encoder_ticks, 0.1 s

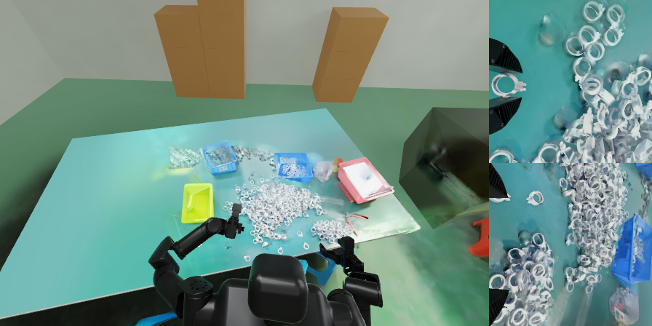R joints 25 -16 -29 -152 -7 71 39, 365 -336 106, 76 22 -61, 27 -96 0, 94. L joints -42 48 -52 -111 118 48 72, 448 156 25, 41 -7 -91, -16 -99 0, 28. Camera -60 77 1196, 66 4 -75, 6 -100 0
2337,1865,1714,316,1973,2854,2491,94,1565,2593,1452,790,3391,2590,2866,28

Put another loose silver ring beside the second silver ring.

2337,1865,1714,316,1973,2854,2491,94,1543,2601,1464,768,3446,2595,2908,0
